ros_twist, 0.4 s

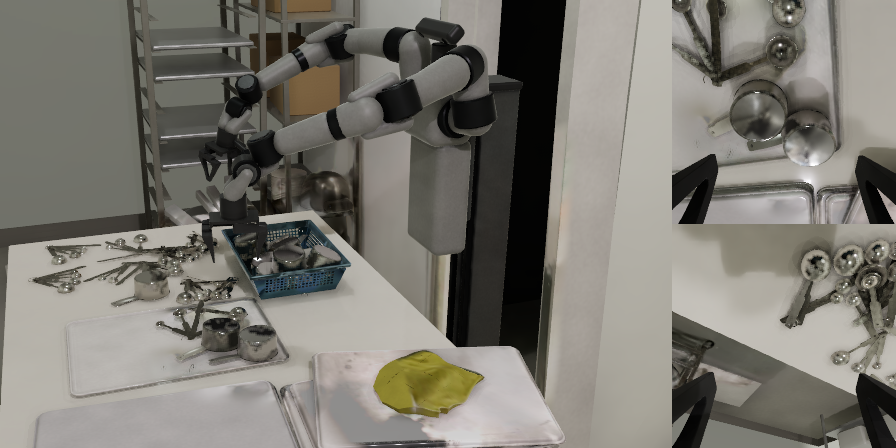R 440 -424 208, 16 -21 -96, 81 58 1, 89. L 532 141 192, 0 0 -100, -98 19 0, 89. Camera 873 1698 840, -32 -88 -34, -94 34 0

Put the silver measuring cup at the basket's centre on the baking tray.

right_twist: {linear: {x: 0.000, y: 0.000, z: 0.000}, angular: {x: 0.00, y: 0.00, z: 0.00}}
right_gripper: {position: 0.090}
left_twist: {linear: {x: -0.001, y: 0.000, z: 0.000}, angular: {x: 0.00, y: 0.00, z: 0.00}}
left_gripper: {position: 0.090}
